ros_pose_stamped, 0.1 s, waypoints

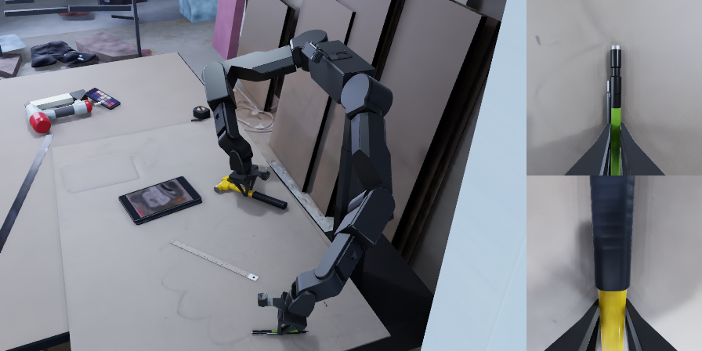R 319 -28 18, -10 11 -99, 78 63 -1, 23. L 437 604 18, 36 -12 -92, -34 -94 -1, 9. Camera 832 1541 1220, -28 -77 -56, -94 34 0
right_pose: {position: {x: 0.3185, y: -0.0277, z: 0.0183}, orientation: {x: -0.428, y: -0.901, z: -0.029, w: 0.068}}
right_gripper: {position: 0.0227}
left_pose: {position: {x: 0.4368, y: 0.6044, z: 0.0185}, orientation: {x: 0.966, y: -0.172, z: 0.192, w: 0.028}}
left_gripper: {position: 0.0090}

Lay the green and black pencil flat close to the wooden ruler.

right_pose: {position: {x: 0.3192, y: -0.0259, z: 0.0681}, orientation: {x: -0.431, y: -0.900, z: -0.032, w: 0.063}}
right_gripper: {position: 0.0000}
left_pose: {position: {x: 0.4300, y: 0.6026, z: 0.0584}, orientation: {x: 0.967, y: -0.171, z: 0.187, w: 0.029}}
left_gripper: {position: 0.0000}
